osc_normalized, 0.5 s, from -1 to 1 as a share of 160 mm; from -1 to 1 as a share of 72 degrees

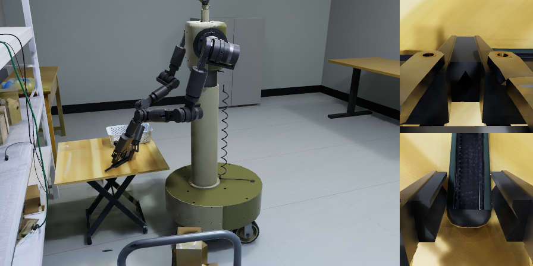R 510 -18 20, 35 51 -79, 83 -56 0, 34. L 568 57 33, 44 -30 -85, -56 -83 0, 0. Base. Camera 355 1885 848, -13 -93 -34, -99 14 0

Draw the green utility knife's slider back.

[0.000, 0.000, 0.000, 0.000, 0.000, 0.000, 1.00, -0.110, -0.163, -0.002, 0.004, -0.003, -0.003, 1.00, 0.000, 0.000, 0.000]
